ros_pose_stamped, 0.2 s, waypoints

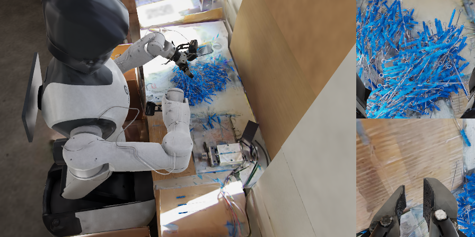R 292 155 74, -10 40 -91, 22 90 37, 19. L 455 341 186, 78 -21 -59, -27 -96 -1, 120. Camera 239 -619 1202, 7 54 -84, 99 -13 0
right_pose: {position: {x: 0.2922, y: 0.1555, z: 0.0736}, orientation: {x: -0.097, y: -0.973, z: -0.199, w: 0.070}}
right_gripper: {position: 0.0190}
left_pose: {position: {x: 0.4549, y: 0.3414, z: 0.1860}, orientation: {x: 0.883, y: -0.123, z: 0.449, w: 0.057}}
left_gripper: {position: 0.1202}

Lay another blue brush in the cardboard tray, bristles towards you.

right_pose: {position: {x: 0.2912, y: 0.2155, z: 0.0711}, orientation: {x: 0.068, y: -0.971, z: -0.227, w: 0.036}}
right_gripper: {position: 0.0198}
